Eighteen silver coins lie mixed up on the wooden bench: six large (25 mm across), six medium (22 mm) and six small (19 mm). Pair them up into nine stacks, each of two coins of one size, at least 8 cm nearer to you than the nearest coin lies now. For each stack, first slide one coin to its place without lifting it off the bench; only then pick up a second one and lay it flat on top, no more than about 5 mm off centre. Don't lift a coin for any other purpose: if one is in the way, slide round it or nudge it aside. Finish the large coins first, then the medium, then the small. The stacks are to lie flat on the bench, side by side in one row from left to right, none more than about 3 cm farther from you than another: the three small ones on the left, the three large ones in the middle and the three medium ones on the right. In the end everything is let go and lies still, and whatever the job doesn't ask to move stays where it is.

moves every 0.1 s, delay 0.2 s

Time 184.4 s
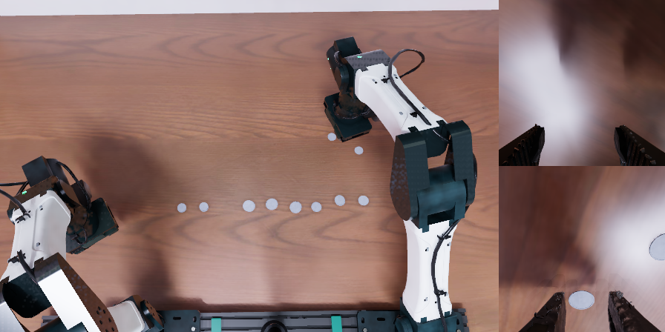C571 R537726350499600499534499406029 L409719288501600499585500553038

R506510498
R506510499
R506510499
R506508498
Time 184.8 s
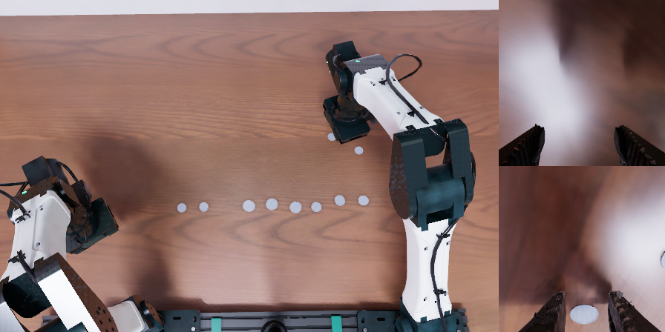C571 R537729350499600499534499406029 L409719288501600499585500553038

R507508498
R507508497
R507508497
R507508497
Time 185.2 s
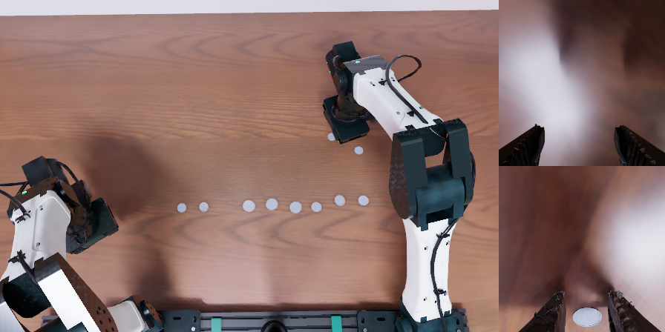C571 R537729350499600499534500406029 L409719288501600499585500553038

R507508497
R507508497
R507508497
R504504498498501499487
R502499498498500499487
R492500495498498498493
R482500493499496499500
R477500492499496499500
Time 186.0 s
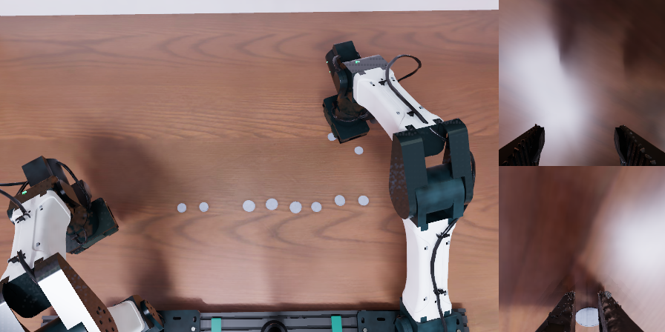C571 R537729350499600499534500406016 L409719288501600499585500553038

R473500489499496499500
R474501488499496499500
R476503488499497499500
R478504487
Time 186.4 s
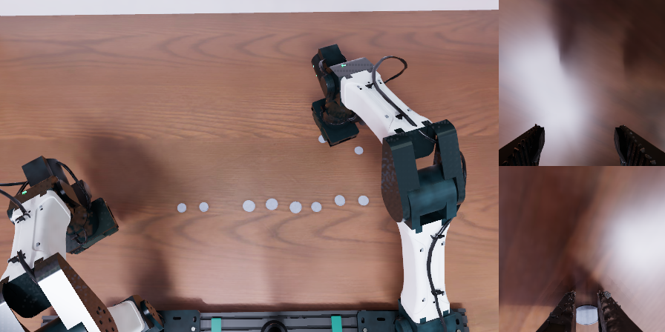C571 R528729348499600499539500408016 L409719288501600499585500553038

R479505485499498498500
R477507484498497499500
R475505482498497499500
R474506480498497499500
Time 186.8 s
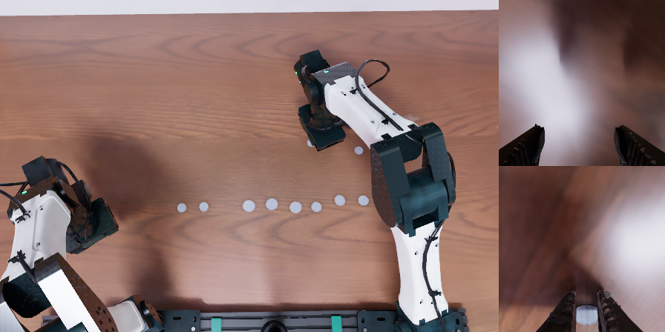C571 R522729346500600500541500409016 L409719288501600499585500553038

R474504480497497499500
R475504479497497500500
R475505480497497500500
R477507481498497499500
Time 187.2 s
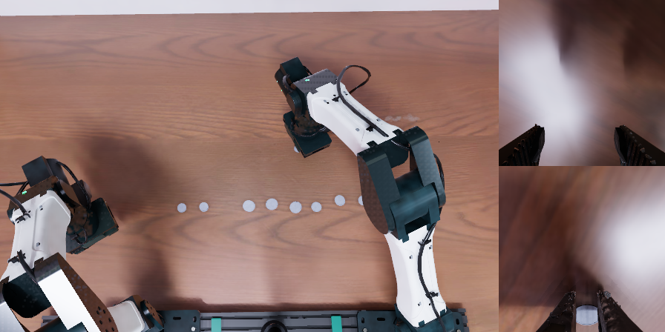C571 R514729342500600501545500411016 L409719288501600499585500553038

R477506481498496499500
R477506480498496499500
R477506480497496499500
R477505480497496499500
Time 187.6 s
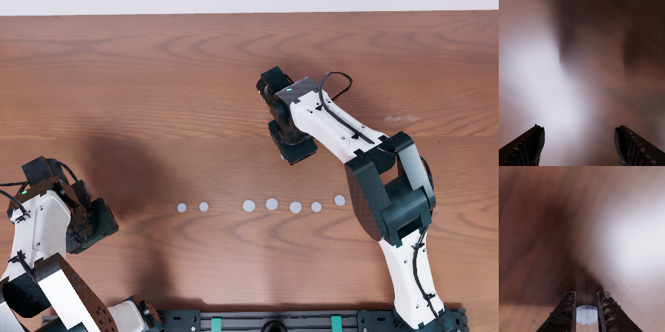C571 R506729338500600501549500413016 L409719288501600499585500553038

R477507481498496499500
R476506482498495499500
R477506481498495499500
R477505481498494499500
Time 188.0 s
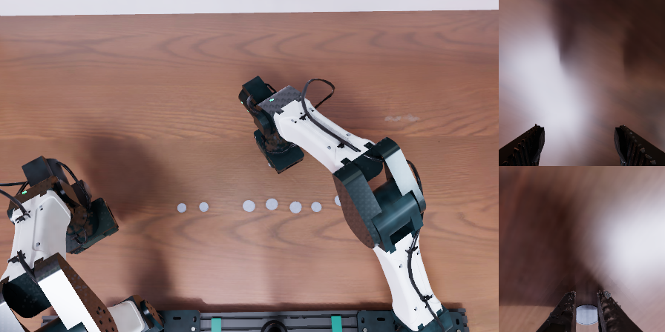C571 R499729333500600501553500415016 L409719288501600499585500553038

R477507482498494499500
R477506482498493499500
R477506482498492499500
R477504480498491499500
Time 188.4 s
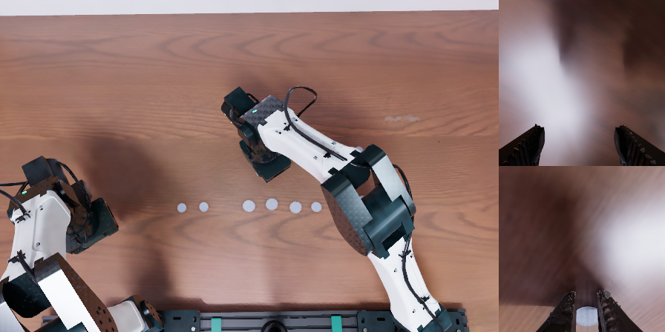C571 R492729328500600501558501419016 L409719288501600499585500553038

R478504480498489499500
R479504479498487499500
R480503479498485499500
R480505479498482499500
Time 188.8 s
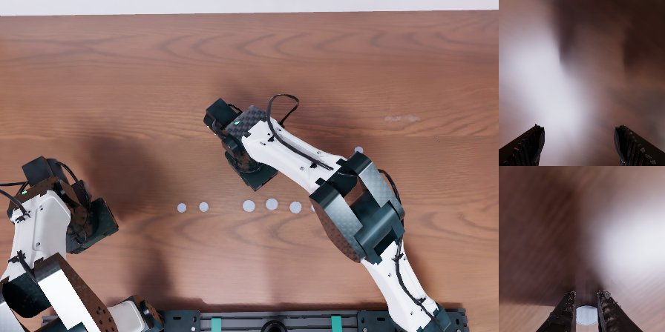C571 R485729323500600501565500424016 L409719288501600499585500553038

R481504478499480499500
R483501479499478499500
R485501479499476499500
R487498481499475499500
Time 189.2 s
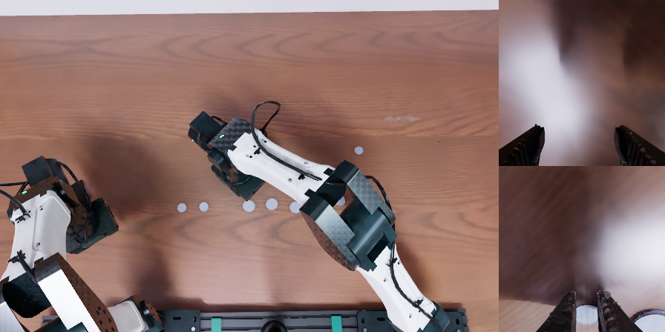C571 R479729317500600500577500437016 L409719288501600499585500553038

R490500483499476499500
R494501488499482499500
R496503490500482499500
R497503491500482499500
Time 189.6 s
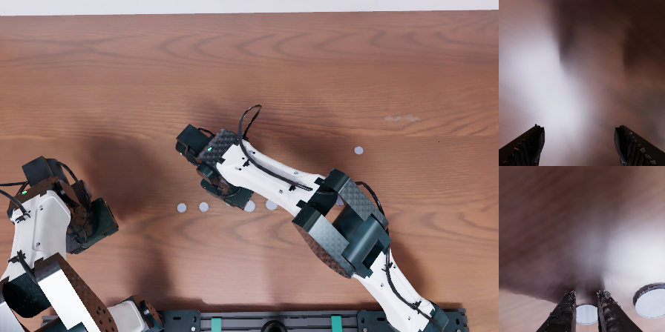C571 R475729312499600499589500455016 L409719288501600499585500553038

R498504489499483498500
R497504486499482498500
R497504485499482498500
R498504484499482498500
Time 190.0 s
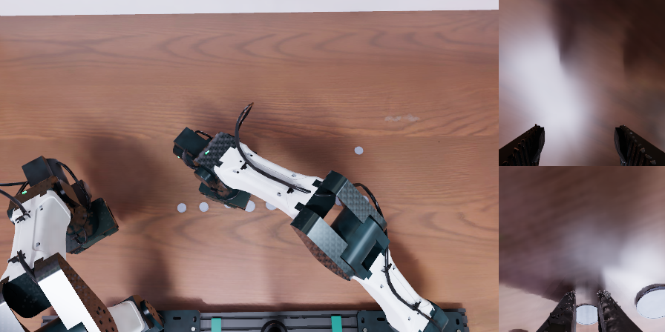C571 R474729311500600500595500467016 L409719288501600499585500553038

R499504486499486498500
R500503487499490498500
R501502488498493498500
R501501489498495498512
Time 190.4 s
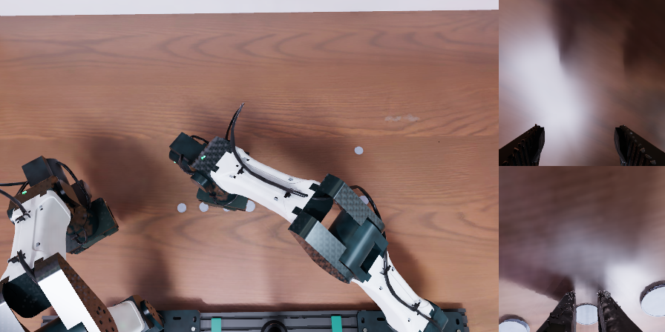C571 R473729310500600500598500479016 L409719288501600499585500553039

R502500490498495499512
R501500491499496499506
R501500492499497499500
R502500492499497499500
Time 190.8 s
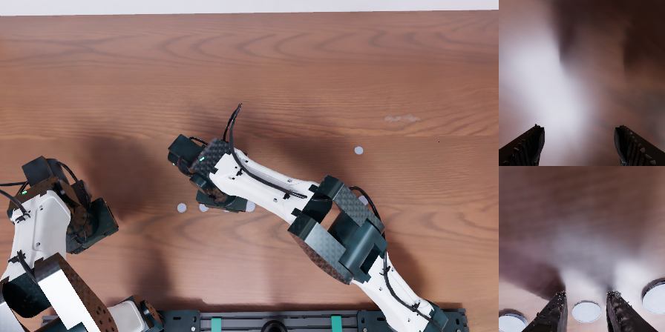C571 R473729309500600500598500481027 L409719288501600499585500553039

R502500492499497499500
R502500492499497499500
R502500492499497499500
R502500492499497499500
R502500492499497499500
R500500500500500500500
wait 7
R493479505504500505500
R486459511507500510500
R499454513506499508505
R512450515505498505505
R537454521504495503500
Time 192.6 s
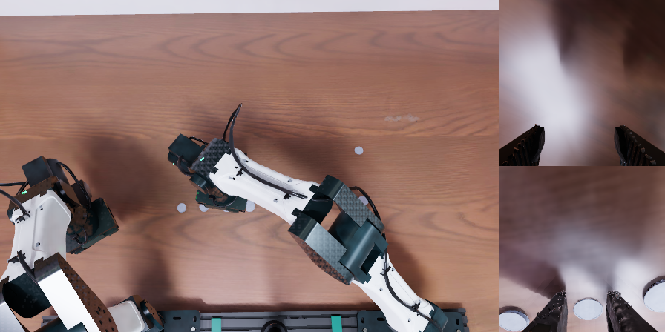C571 R472727309498600500598502481029 L409719288501600499585500553039

R559463529503494501500
R575475534503492500500
R578482535504489500500
R577486532504486500506
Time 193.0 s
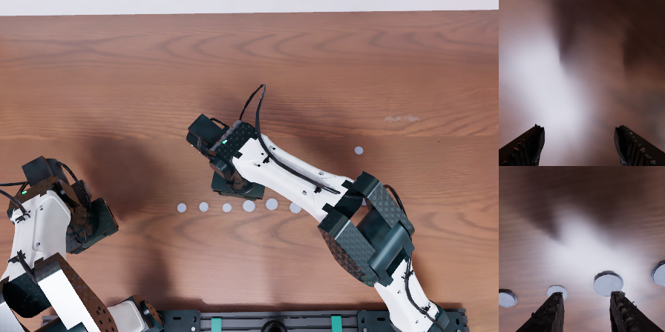C571 R488719316498600500599502483031 L409719288501600499585500553039

R575486532505484500506
R574486532505483500500
R574486532505483500500
R575490531504482499500
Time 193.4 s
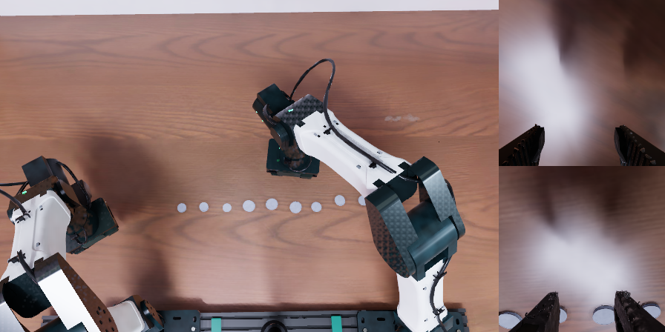C571 R514719325499600499600501492037 L409719288501600499585500553039

R575494530503482499500
R567500525501483498500
R558507521500484498500
R540511517500487498500
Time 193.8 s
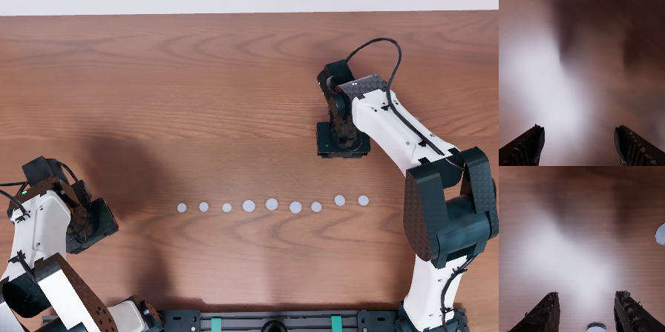C571 R538719335498600498600502503037 L409719288501600499585500553039

R528512515501490498500
R515508513503493499500
R510507511504495499500
R508507507503497498500
